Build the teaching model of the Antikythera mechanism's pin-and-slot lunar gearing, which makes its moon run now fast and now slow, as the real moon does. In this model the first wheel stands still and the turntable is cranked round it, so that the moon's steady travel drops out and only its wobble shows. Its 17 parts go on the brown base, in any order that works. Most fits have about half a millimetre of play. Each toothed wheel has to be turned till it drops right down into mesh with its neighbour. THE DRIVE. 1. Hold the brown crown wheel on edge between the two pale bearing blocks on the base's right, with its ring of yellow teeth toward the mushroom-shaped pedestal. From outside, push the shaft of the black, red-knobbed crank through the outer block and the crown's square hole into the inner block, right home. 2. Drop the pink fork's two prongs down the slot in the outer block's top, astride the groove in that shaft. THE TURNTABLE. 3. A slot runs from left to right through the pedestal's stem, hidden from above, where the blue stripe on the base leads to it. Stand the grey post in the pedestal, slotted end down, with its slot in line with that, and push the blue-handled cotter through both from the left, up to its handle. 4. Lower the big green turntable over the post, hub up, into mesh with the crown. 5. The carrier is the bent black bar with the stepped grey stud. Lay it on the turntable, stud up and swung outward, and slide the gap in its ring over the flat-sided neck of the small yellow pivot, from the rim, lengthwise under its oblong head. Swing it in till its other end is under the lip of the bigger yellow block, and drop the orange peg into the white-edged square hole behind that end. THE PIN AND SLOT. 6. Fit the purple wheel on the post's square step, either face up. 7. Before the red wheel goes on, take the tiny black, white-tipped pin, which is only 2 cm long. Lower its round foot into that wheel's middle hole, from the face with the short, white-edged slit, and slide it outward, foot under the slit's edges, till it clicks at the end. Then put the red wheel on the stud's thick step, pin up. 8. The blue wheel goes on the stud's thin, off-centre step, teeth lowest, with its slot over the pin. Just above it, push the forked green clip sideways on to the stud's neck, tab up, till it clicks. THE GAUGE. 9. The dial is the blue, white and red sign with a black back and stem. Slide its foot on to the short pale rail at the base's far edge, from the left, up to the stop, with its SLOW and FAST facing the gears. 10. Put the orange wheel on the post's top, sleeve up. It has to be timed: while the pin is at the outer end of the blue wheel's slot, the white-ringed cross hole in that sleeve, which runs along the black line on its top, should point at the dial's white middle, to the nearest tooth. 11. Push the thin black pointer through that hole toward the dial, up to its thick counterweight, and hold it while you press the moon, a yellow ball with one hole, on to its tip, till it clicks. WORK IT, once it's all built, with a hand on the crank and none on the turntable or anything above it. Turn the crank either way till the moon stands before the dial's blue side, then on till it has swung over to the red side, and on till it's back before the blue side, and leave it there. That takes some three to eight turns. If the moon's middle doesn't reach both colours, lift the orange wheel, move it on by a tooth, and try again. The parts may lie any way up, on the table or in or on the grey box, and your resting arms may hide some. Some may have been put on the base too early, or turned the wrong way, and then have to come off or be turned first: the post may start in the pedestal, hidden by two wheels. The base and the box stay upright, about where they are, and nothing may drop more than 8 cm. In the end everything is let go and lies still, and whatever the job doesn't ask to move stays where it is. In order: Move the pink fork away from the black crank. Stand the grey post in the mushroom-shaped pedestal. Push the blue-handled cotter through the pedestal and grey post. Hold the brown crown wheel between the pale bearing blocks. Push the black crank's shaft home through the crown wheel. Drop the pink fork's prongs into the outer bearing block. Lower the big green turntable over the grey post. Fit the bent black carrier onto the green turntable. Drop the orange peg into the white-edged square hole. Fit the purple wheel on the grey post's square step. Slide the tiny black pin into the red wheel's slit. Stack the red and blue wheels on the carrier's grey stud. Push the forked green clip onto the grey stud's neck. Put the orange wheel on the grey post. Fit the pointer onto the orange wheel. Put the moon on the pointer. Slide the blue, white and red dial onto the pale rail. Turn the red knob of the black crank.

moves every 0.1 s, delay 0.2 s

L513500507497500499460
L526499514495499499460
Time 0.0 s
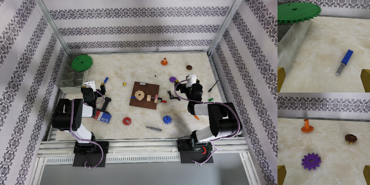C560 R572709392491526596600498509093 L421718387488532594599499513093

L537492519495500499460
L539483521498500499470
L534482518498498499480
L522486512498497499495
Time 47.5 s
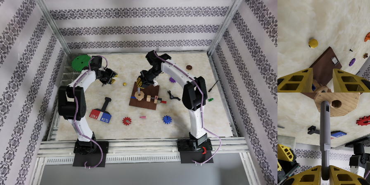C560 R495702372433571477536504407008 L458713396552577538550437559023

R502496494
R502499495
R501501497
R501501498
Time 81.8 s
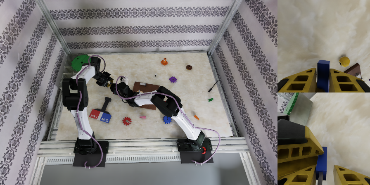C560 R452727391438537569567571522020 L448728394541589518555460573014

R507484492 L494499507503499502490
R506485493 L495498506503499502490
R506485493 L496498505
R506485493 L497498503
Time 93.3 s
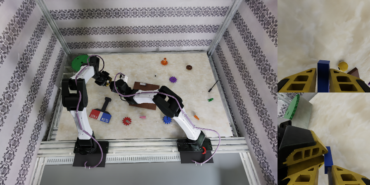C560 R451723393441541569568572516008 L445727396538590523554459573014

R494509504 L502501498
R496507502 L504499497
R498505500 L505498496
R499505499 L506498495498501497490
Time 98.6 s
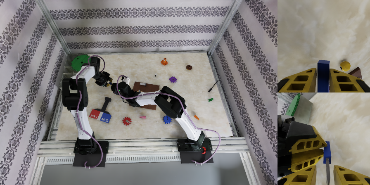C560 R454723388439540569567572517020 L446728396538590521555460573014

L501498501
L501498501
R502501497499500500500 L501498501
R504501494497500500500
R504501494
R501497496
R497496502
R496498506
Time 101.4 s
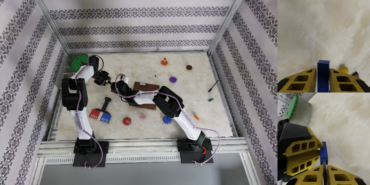C560 R452723391440540569566573515003 L444727398535590524555459573015

R500506499 L508500495498501497490
R500506499 L508500495498502497490
R500506499 L508500494498502497490
R500506499 L508500494498502497490
R500506499 L508500494498501497490
R500506499 L508500494498501497490
R500506499 L508500494498501497490
R500506499 L508500494498502497490
R500506499 L508500494498502497490
R500506499 L508500494498502497490
R500506499 L508500494498501497490
R500506499 L507500494498501497490
R500506499 L508500494498502497490
R500506499 L508500494498502497490
R500506499 L508500494498502497514
R500506499 L508500494498501497511
R500506498 L507500494498501497508
R501501497 L495502500
R500496496 L486502506502497504500
R501496497 L485502507502497505500
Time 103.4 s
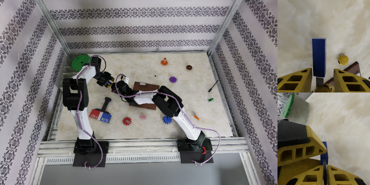C560 R452726392440541569567573514003 L450727394543588519555458572025

R501496498 L487502506502497505500
R501496498 L487502506502497505500
R501496498 L488502506502497504500
R501496499 L490501505502498503500
R502495499 L494501505502499502500
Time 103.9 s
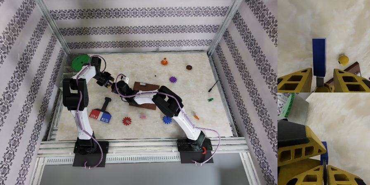C560 R452726392440542568567573514003 L448727395541589519555459573024

R501494500 L497501503
R501494500 L500501502
R500494500
R500494499
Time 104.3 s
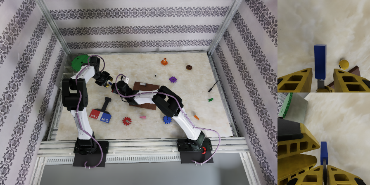C560 R452727391440543568567573514003 L446727396539590521555459573024

R500494500
R500493500
R500493500
R500494500
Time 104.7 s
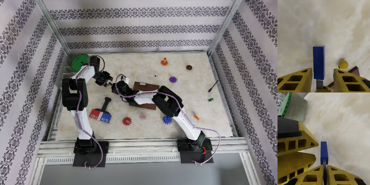C560 R453727391440543568568572514003 L446727396539590522555459573024

R500497500
hold
hold
hold
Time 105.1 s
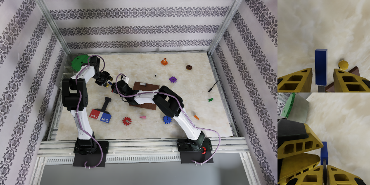C560 R452725391440542568567573514003 L446727396539590522555459573024

hold
L496495496499500501500
L492490494498501502500
L490485494499500502500
L489480495
R498498506502494498498 L493480496502508501500
R495496511503488496498 L497482495504516501500
R496492518504484495498 L500482497506522500500
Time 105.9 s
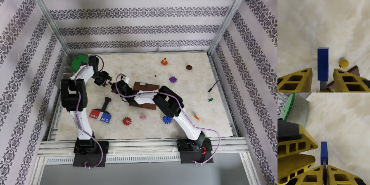C560 R452725391440542568567573515003 L444725395538590522555459572024

R496489524504483495498 L502481497507525499500
R500488529504483495498 L503480497508527498500
R501493528504482494498 L504482496508528498500
R501499522503481494498 L505484495507528498500
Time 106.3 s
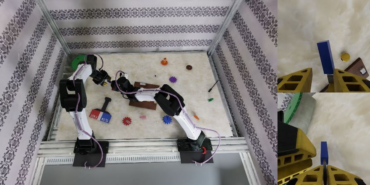C560 R452720397433540563567569527003 L444721395541589521569455556024

R501503519503481493498 L505485495507528497500
R503508518503481493498 L505486495508528497500
R504510518503481493498 L504490494507527496500
R506514518503481494498 L504493494507527496500
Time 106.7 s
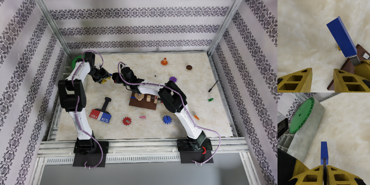C560 R453712404426538556564565540003 L444716395545587520581451532024

R507516517503481494498 L505493495508527496500
R507517514503481494498 L505495496508527495500
R507517511504481495498 L505498496508527495500
R506516508504481496498 L505500496508527495500
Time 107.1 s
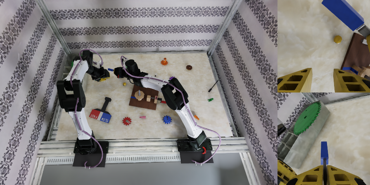C560 R456708411421536549560560553003 L445712395550585518585448505024

R506516507505481497498 L505501496508527494500
R505517507505482497498 L505502496509526494500
R505518506506482498498 L505503497510526494500
R505519504506482498498 L505504497510525493500
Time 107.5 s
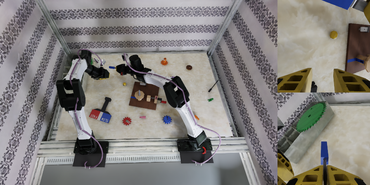C560 R458705414415533540552553567003 L445710395555582516582449475024

R505519503506482499498 L506505498511525493500
R505520501507483499498 L505507499512525493500
R505520500507483500498 L505507499512524493500
R504522499507483500498 L505509499512524492500
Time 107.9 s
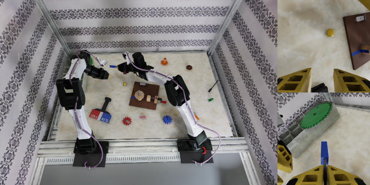C560 R460705415410531531543546578003 L445711395560579514573453450024

R503522498508483501498 L505510499513523492500
R502522497509483502498 L505512499513523492500
R502521495509484503498 L505513499514523491500
R501521494510484503498 L505516499514522491500
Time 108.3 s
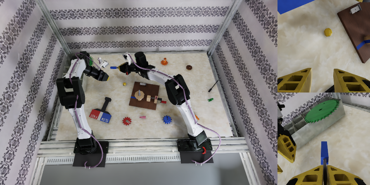C560 R461707414407529523533540586003 L445712396565575513559462428024

R501524492510484503498 L505518499515522491500
R502530490510484503498 L505519499515521491500
R503536488509484502498 L505521499516521491500
R503540486508484502498 L504523498516520490500
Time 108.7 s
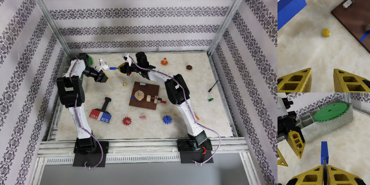C560 R460706412404523516523530593003 L445714396569572512543473414024

R503541484508484502498 L504523498516520490500
R504541483508484502498 L504521498515518491500
R504540482508485503498 L504520498513516491500
R505539481508485503498 L504518496509512491500
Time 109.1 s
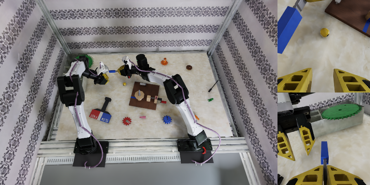C560 R460710407402520507511520597003 L445719397573568511525488404024

R505538481507485503498 L503516496505509492500
R505534485505487502498 L503514496502505493500
R505533486504488502498 L504512496499503493500
R506533486503489501498 L504511496497502493500
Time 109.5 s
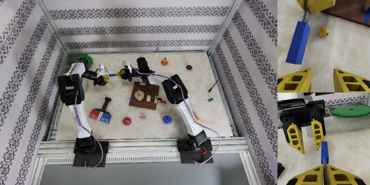C560 R460713403401516499501510599003 L445721397575565511515499401024

R506535486502490501498 L504509496496501493500
R506536487500491500498 L504510496495500494500
R506537487499491500498 L503508496495500495500
R506537488498492500498 L502504497497500496500
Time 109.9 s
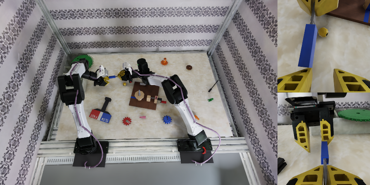C560 R460714401401514494495503600003 L446723396577563510514499401024

R506537488498492500498 L501500497498500498500
R506536489497493499498 L501499497
R506533491496493499498 L501499497
R505531492496494498498 L501500497
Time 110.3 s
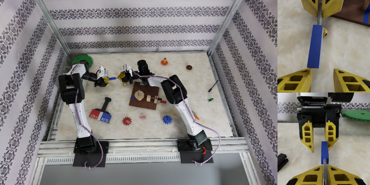C560 R460716399401513492492500600003 L446724396579561510514498401024

R505530493495495498498 L501500497
R505531494495495498498 L500500498
R505531494494495498498 L500500498
R505527495495496498498
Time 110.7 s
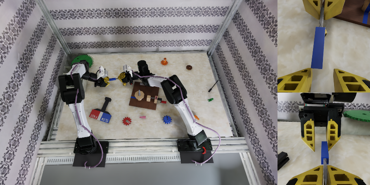C560 R460717398401513490490499599003 L446724396579561509514497401024

R504517498497498499498
R504503501
R503497502
R502497502
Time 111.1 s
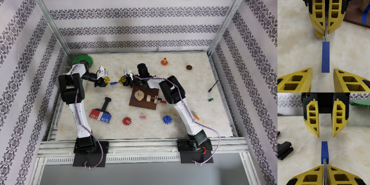C560 R461725396402514486486504599003 L446724396579560509514496401024

R500497501
R499497500
R499497500
R499497500
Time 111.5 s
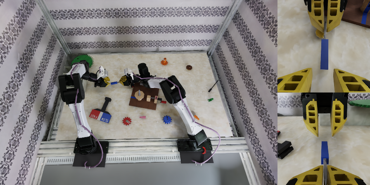C560 R462725397402514486487504599003 L446724395579560508514495401024

R499497500
R499497500
R499497500
R499497500
R499497500
R499497500
R499498500 L502504499499501500500
R499498500 L505507499498502499500
R499498500 L505507499
R500498500 L504506499
R500498501 L506506502
L509506503
R500498501 L509506503500500500500
L511508503
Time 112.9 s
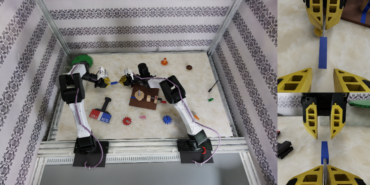C560 R462725397402514486487504599003 L446725395579560507514494401024

L512509504
R500498500 L511509505
L511508505
L511509505
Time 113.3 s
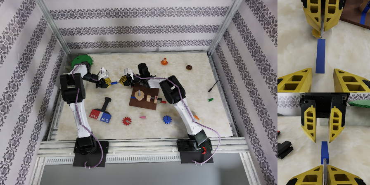C560 R462725397402514486487504599003 L449727395579560506514492401024

R500498501 L509507505
R500498501 L507504506503501500500
R500498501 L505503506503501500484
R500498501 L505503506503501499484
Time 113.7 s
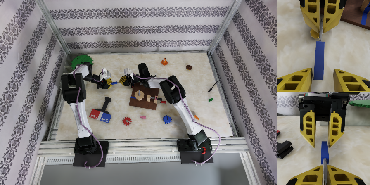C560 R462725397402514486487504599003 L450728394579560506514491401024

R499498501 L505503505503501499492
R499498502 L505503504
R499498502 L505503503
R500498502 L505502503
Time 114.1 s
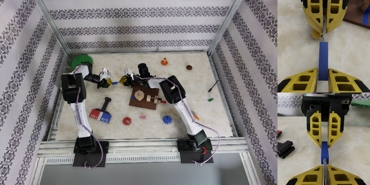C560 R462725396402514485486504599003 L450728395579561506514493401011

R500497501 L505502502
R500497500 L504502501
R499497500 L503501500500501499489
R499496500 L502500499499500500489
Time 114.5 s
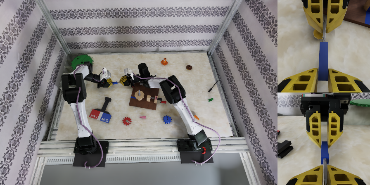C560 R462725397402514486487504599003 L450728396579560507513494401011

R499495501 L502500499500500500490
R499496501
R499496501
R499496500
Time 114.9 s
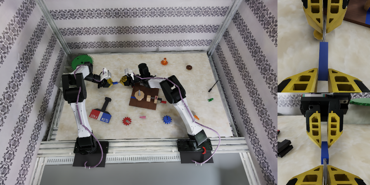C560 R462726397402514487487504599003 L451729396580560507513495401010

R499496500
R499496500
R499496500
R498496500
R498496500
R498496500
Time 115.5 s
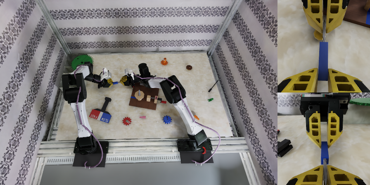C560 R463726397402515487487505599003 L451729396580560507513495401010

R498495500
R498496500
R498496500
R498496500
R498496500
R499496500
R498496500501499501514
R499496500501499501510
R499497500501500501506
R502505500 L495496502
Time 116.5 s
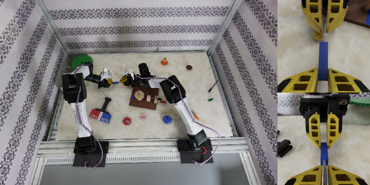C560 R462723397402513487487502599014 L453730395580560506513493401010

R505513501496501497500 L492496503
R505518501495500496500 L492496503
R513518503495500496500 L494496502
R518516504497501497500 L494497502
